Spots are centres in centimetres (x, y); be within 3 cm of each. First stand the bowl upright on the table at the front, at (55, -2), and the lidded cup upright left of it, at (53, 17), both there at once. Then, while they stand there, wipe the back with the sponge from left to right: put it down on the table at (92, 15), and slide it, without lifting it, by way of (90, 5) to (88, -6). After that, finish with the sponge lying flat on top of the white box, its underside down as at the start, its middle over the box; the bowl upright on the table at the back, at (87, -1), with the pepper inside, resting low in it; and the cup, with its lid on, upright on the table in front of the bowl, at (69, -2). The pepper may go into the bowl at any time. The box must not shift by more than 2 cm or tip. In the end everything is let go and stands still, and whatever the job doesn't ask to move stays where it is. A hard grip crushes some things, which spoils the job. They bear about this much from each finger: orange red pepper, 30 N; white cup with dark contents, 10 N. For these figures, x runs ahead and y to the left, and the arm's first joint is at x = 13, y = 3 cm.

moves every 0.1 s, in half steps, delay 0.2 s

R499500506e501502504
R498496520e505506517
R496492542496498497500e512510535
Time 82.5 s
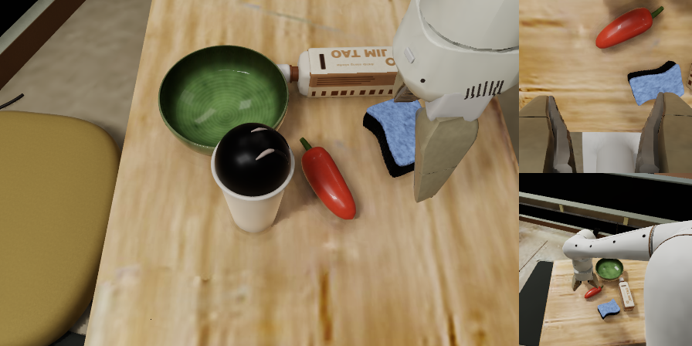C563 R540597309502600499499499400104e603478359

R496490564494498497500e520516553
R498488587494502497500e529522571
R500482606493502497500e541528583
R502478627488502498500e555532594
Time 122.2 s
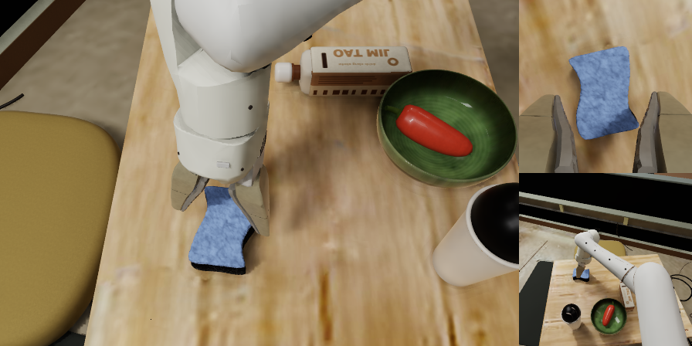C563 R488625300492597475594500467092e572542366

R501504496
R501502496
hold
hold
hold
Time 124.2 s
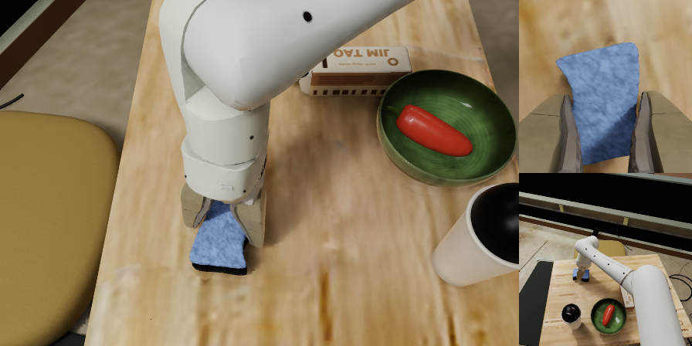C563 R488635299492597475594499467072e571548366

R500500502500500500484
R500500502500500500484
R500500500500500500484
R500500500500500500492
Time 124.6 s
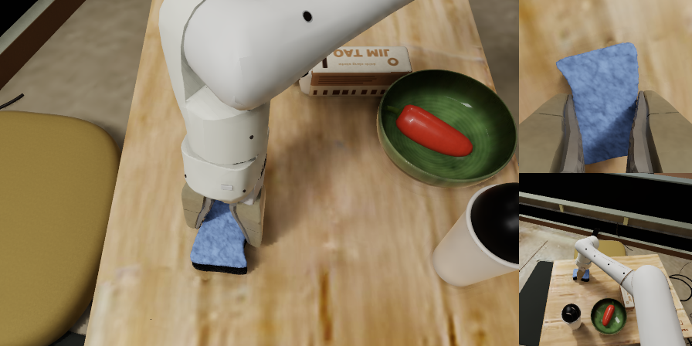C563 R488635299492597475594499467066e571548366

R493494503500506500492e498494498
R478476506502524500492e496482491
R460454509502540500490e494468480
R449438502500546502490e491458474
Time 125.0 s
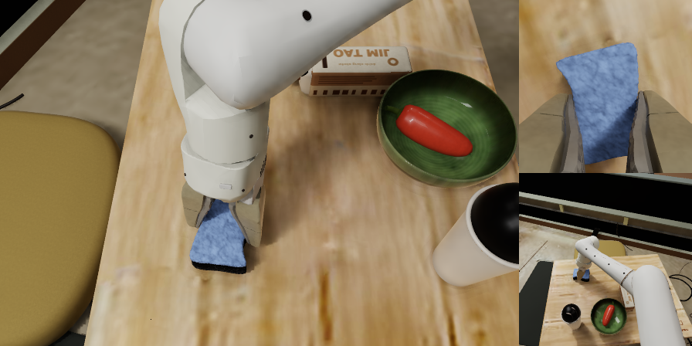C563 R487635300491597476592499462066e571547366

R449436500500544502490e491458474
R464452497500530502490e494470478
R485474493500510502490e498486489
R497492495
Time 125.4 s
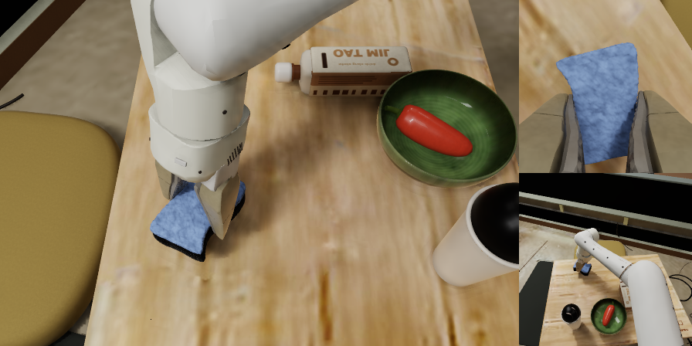C563 R479625302484597480576499435066e570541362

R499496496
R498496498
R498496498
R498496498
R499496496
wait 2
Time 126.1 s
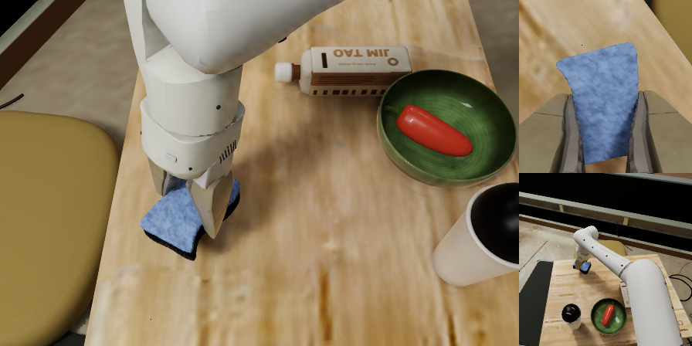C563 R478623302483597480574499433065e570539361

hold
hold
R494508501500508500490e496504497
R478528506500524500490e490514486
R461552511502540500490e483526474
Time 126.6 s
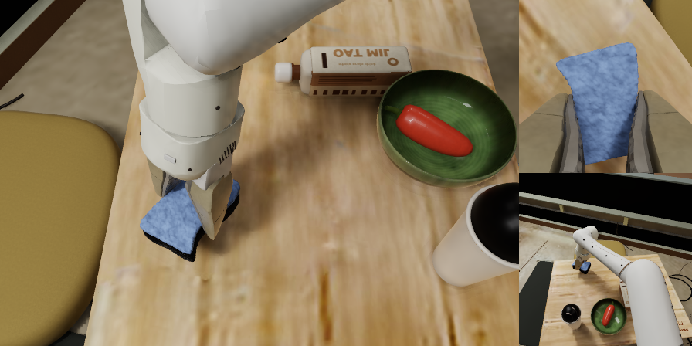C563 R477623301483597480574499432065e570540361

R457570512502548498490e476536465
R460566507500544500490e478534465
R475548503500530500490e484526475
R491524502502512500490e492514488
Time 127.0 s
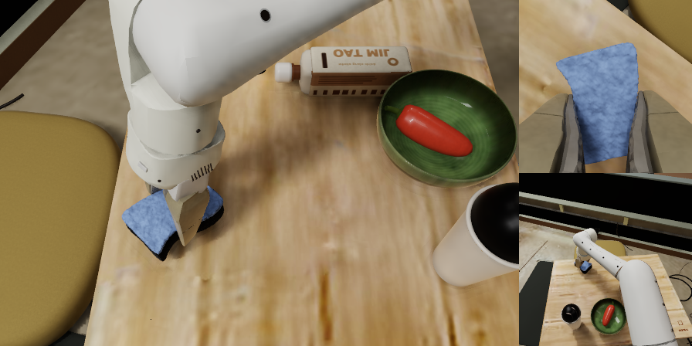C563 R470631304478596486551499414065e567543357

R498510500
R500506500
R502506500
R502506500
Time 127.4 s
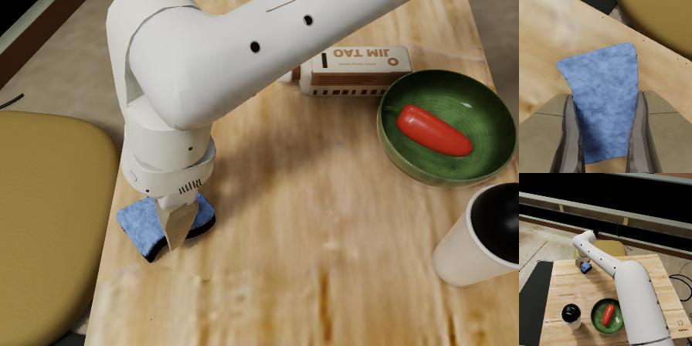C563 R467635304476596489543500410065e565546354

R502506500
R502506500
R500504500
hold
hold
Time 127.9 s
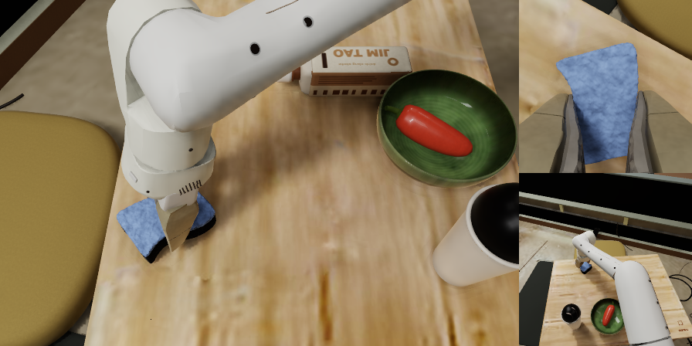C563 R467635304476596489543500410065e566546355

hold
R504504511
R508504524
R510504534
R512504543
R509504536
R509504536
R509504538
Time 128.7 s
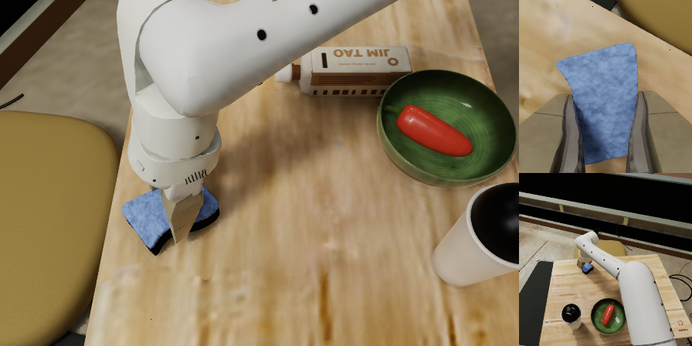C563 R469635307476596488543499410065e567545358

R512504545
R511504547
R511504547
R511502547
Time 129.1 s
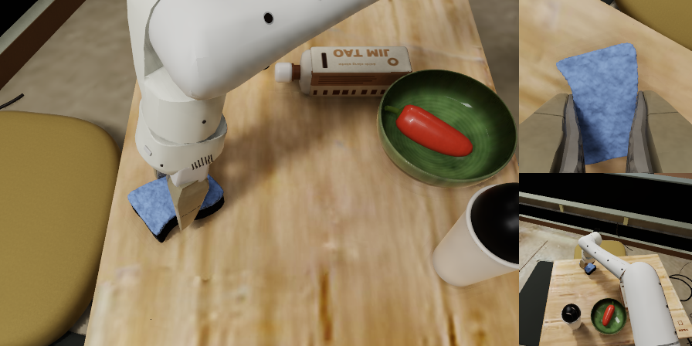C563 R470635312476596488543499410065e569545362

R511502547
R509504547
R510502545
R512502545
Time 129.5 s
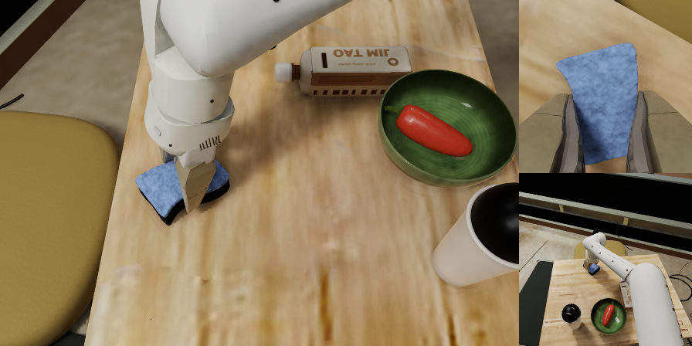C563 R472635318476596488543499410065e571544366

R512502545
R512502545
R512502545
R512502545
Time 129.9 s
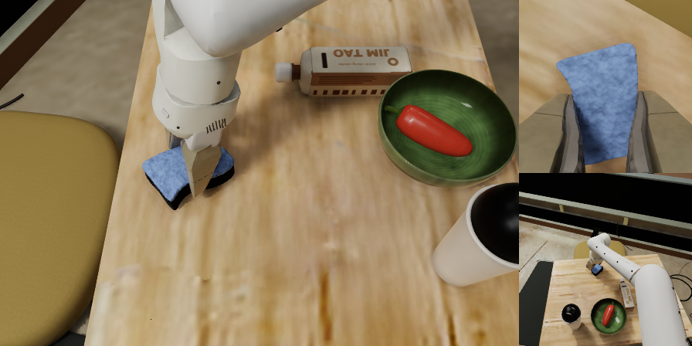C563 R473636324476596488543499410065e573544370

R510502543
R510502543
R512502545
R512502545
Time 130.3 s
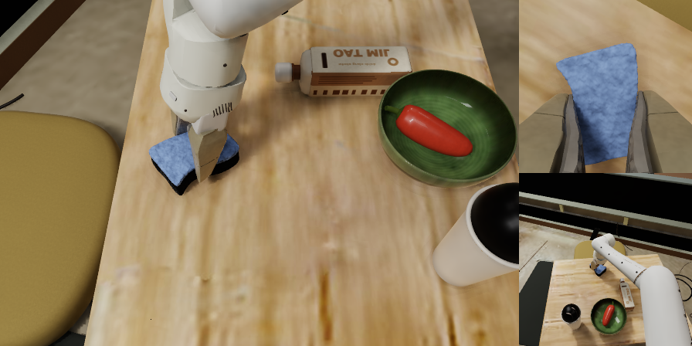C563 R475636330476596488543499410065e576544374

R512502545
R512502545
R512502545
R512502545
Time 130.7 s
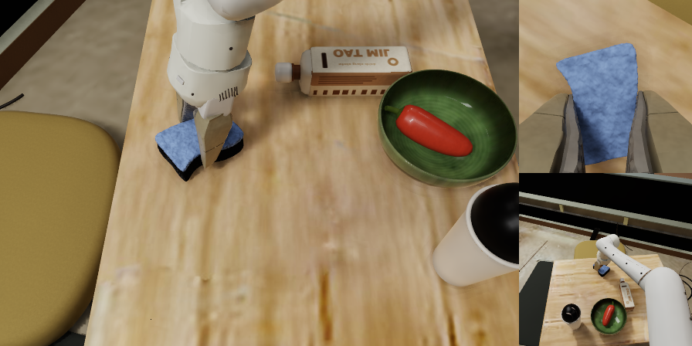C563 R477636335476596488543499410065e578543378

R512502543
R512502543
R510502532
R509502530
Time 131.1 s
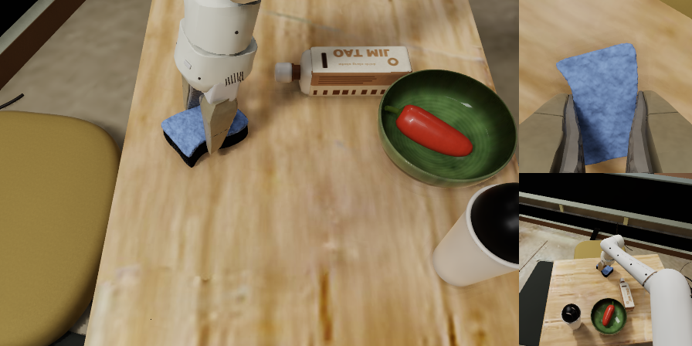C563 R478636341476596488543499410065e580543381

R508502532
R510502534
R510502534
R510502532
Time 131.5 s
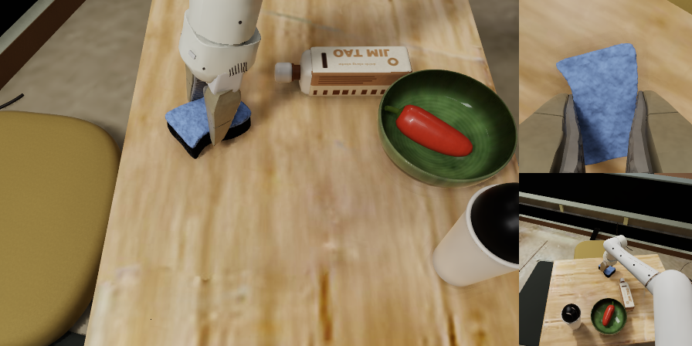C563 R479636345476596488543499410065e582543383

R509502530
R509502528
R507502528
R507502526
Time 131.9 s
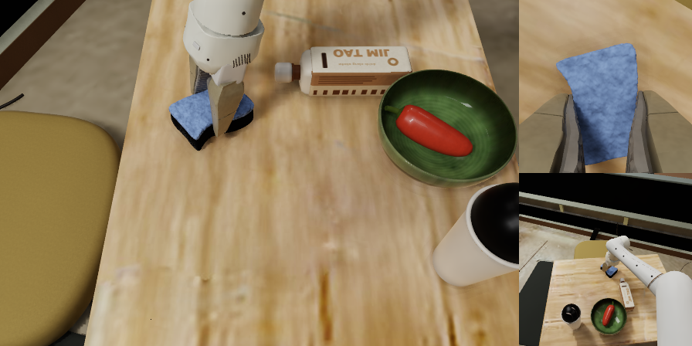C563 R480636348476596488543499410065e583543385

R507502526
R508502524
R506502523
R506502522
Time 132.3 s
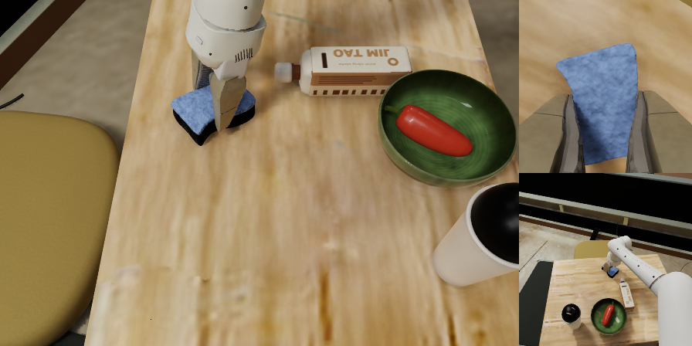C563 R481636350476596488543499410065e584543386

R506502523
R506502523
R506502523
R506502523
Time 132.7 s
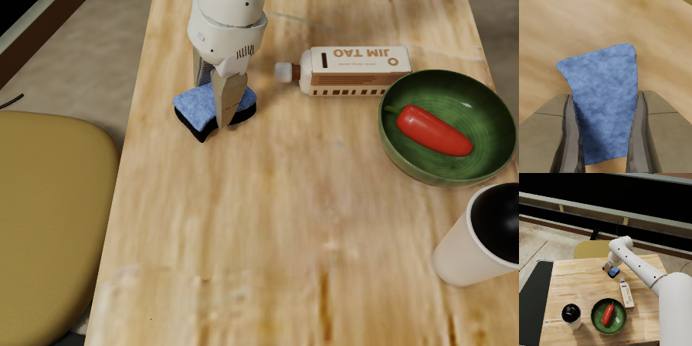C563 R481636351476596488543499410065e585543387

R508502524
R508502524
R508502524
R506502523
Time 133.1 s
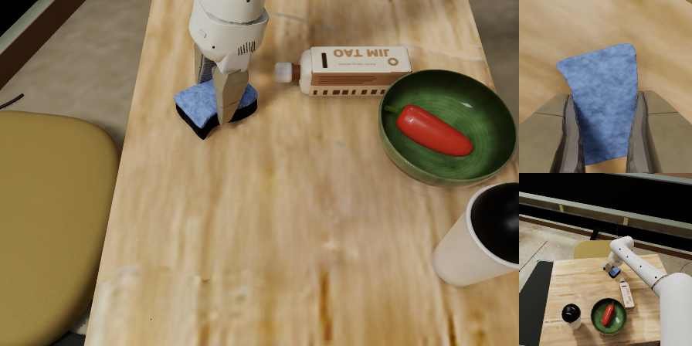C563 R482636353476596488543499410065e586543388

R504502519
R505502517
R505502517
R503502517
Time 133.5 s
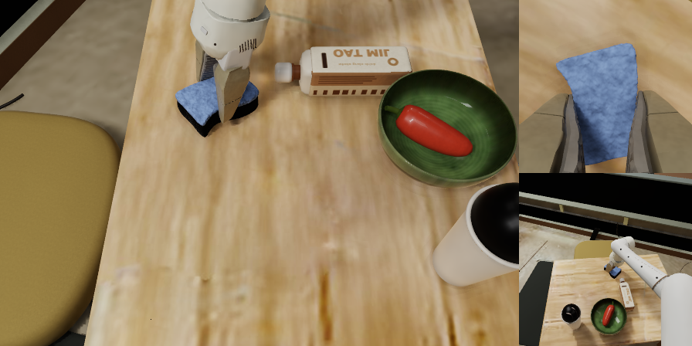C563 R482636354476596488543499410065e586543388

R504502513
R502502511
R502502511
R502502511
R504502511
R504502511
R502502511
R502502511
R502502511
R502502511
R500458508e504476499
R498374502e511432494
R491338492499500504490e516416491
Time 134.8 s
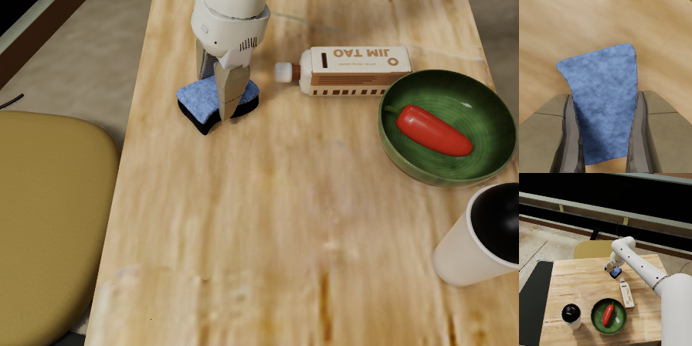C563 R483635355476596488543499410065e587541388

R486390489499500506490e512444492
R495462493
R499490496
R499492496
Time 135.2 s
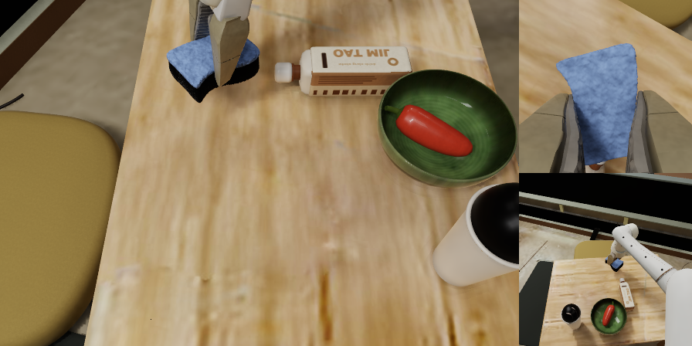C563 R482616355476596489543500410065e589532388

R497492495
R497492495
R499492496
R498494498
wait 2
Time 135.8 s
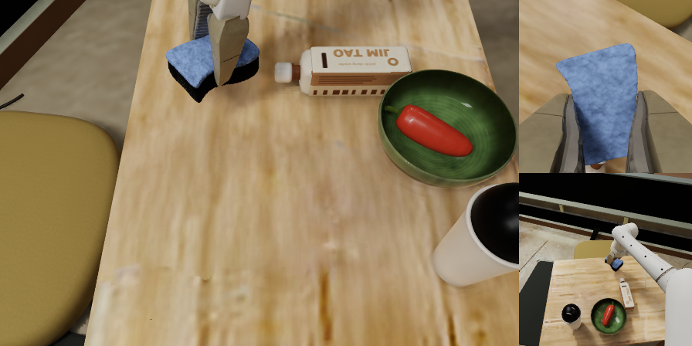C563 R482615355476596489543500410065e589531388

hold
R507500503498502500490e507500507
R533502510498508498490e524498523
R567506525499518494490e549492544
R597504537499526494490e574488563
R616498544499530496490e594486573
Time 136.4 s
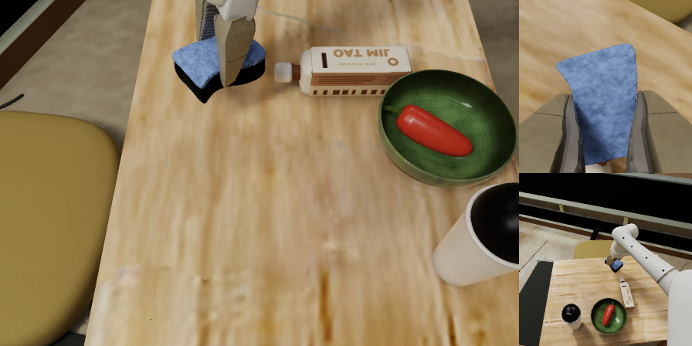C563 R486615355477597489539498408065e592531390

R630490545499534496490e610484576
R636484544502536498490e619482571
R631480539504534503490e620482564
R622478535503530505490e616482553
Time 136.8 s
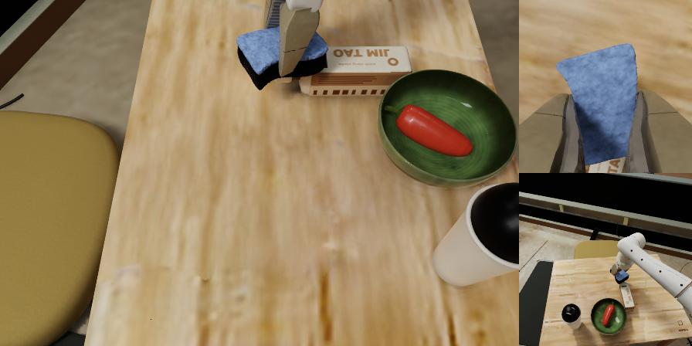C563 R510615360479597493517497401065e609528402

R606480530503526505490e604484540
R581484526503522505490e582488528
R550490518503514505490e554492516
R522496510e527496507
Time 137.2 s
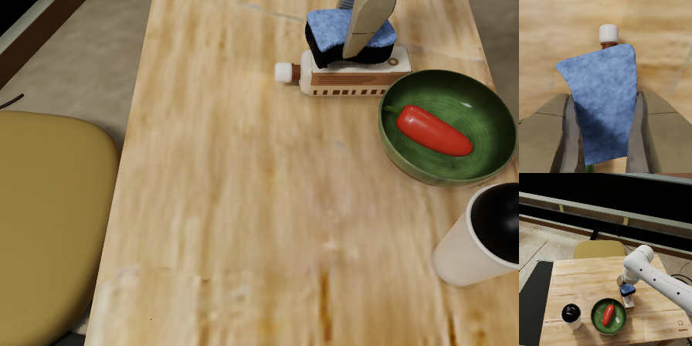C563 R532611365476597500496499400064e628525411

R507498505
hold
hold
hold
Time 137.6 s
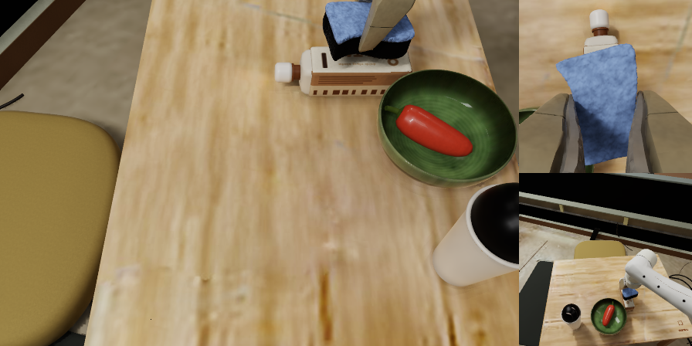C563 R536610366474597502492500400064e633525413

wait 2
R500520500e497516506
R500560500e491548513
R503576496e489558514
R507550495e494536509
R504518499
R502506500
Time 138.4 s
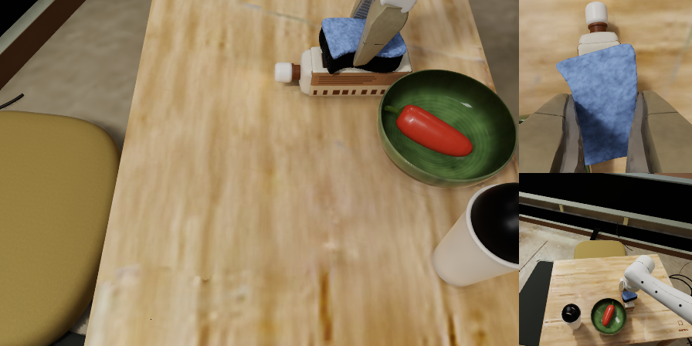C563 R536619367473596502492500400064e632531415

R502504500
R502504500
R502504500
R502504500
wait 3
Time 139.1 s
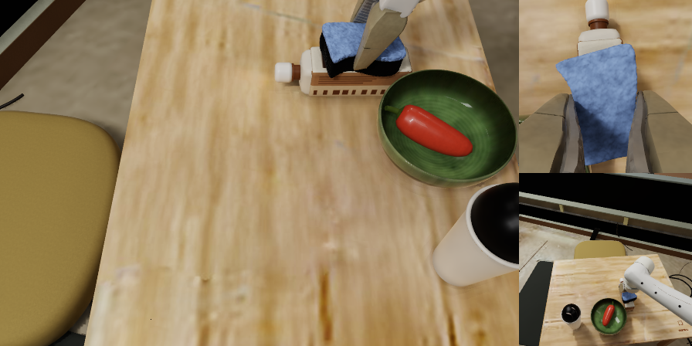C563 R536620366474596502492500400064e632532415

hold
R500500500500500500521
R500500500500500500521
R500500500500500500514
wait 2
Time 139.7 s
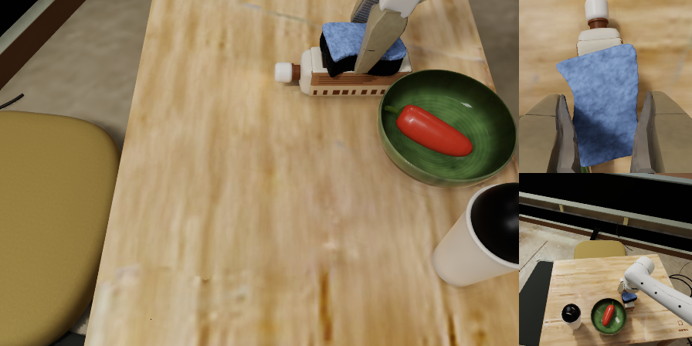C563 R536620366474597502492500400083e632532415

hold
R500466502e505474495
R500404502e516428481
R495380503e521412475
R491424504e513444484
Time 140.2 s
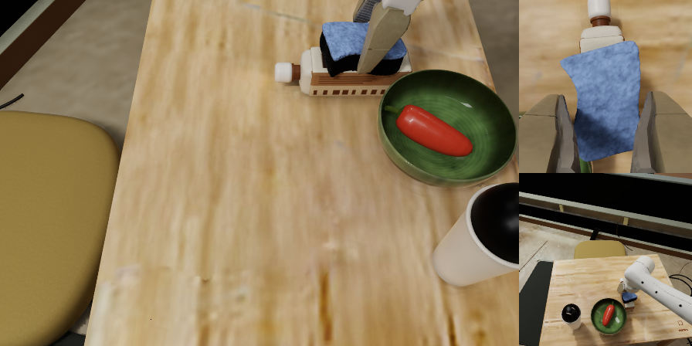C563 R537616366475597501492499400083e633530415

R495474503
R498494500
R496496499
R496496499
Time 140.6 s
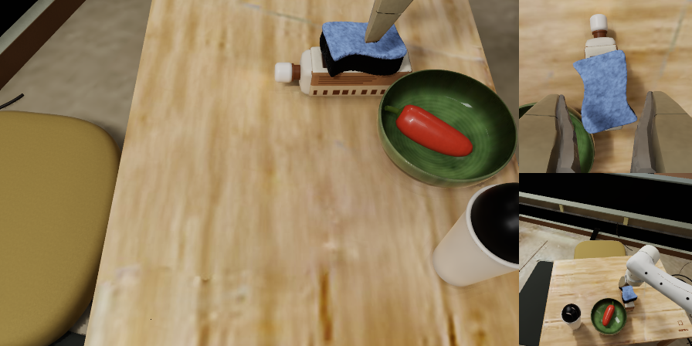C563 R537604367474597502492500400083e635520412

R498496498
R498496498
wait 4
R520510500494498497500e519508510
R573532502479494492500e566526529
R628554500463494489500e625548548
R657554499455498491500e663562551
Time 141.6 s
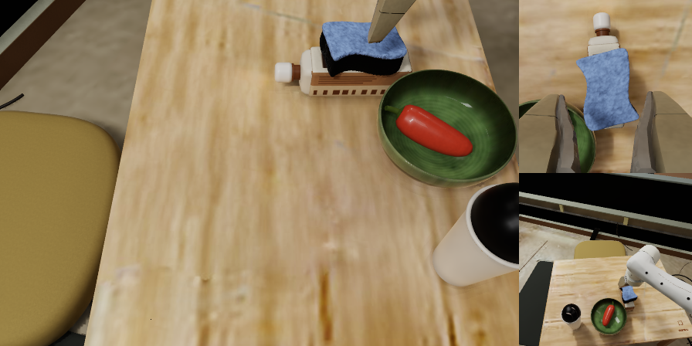C563 R539605365475597498494496400083e639521413

R645534489454500495500e662560537
R597516494467502500500e618544520
R542506502485502501500e558522507
R512504502
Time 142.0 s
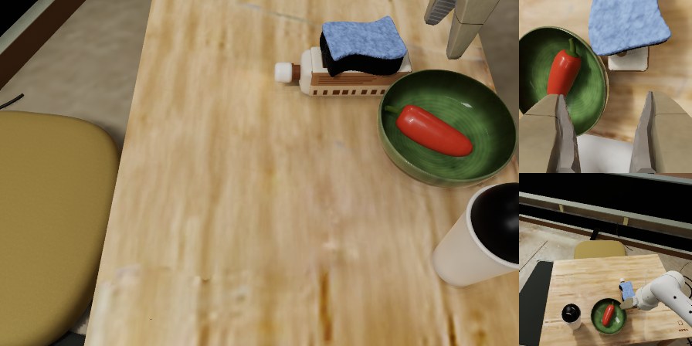C563 R566613362481593469498468405083e662530421

hold
hold
hold
R500502498500502500461
R500502498500500500461
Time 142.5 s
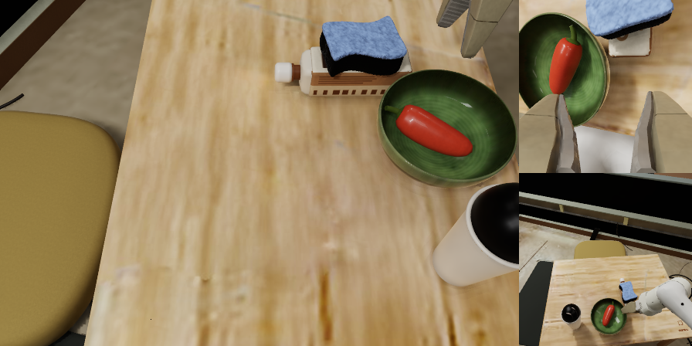C563 R569613362480592466497465406083e669532421

R500502500500500500474
R500500500500500500493
hold
hold
